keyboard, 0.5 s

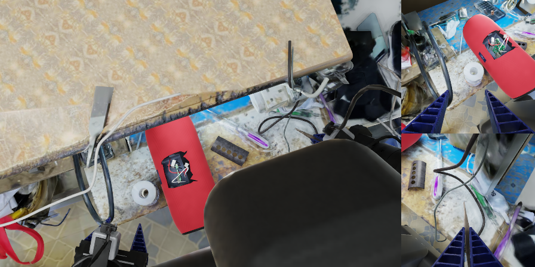R 245 1051 158, -57 70 43, 56 -5 83, 9. L -145 957 -21, 14 66 74, 98 1 -20, 57. Camera 1107, 0 99 16, 100 0 0

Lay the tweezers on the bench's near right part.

R> a11 f12 w7 i1 j1 x9 L> x1
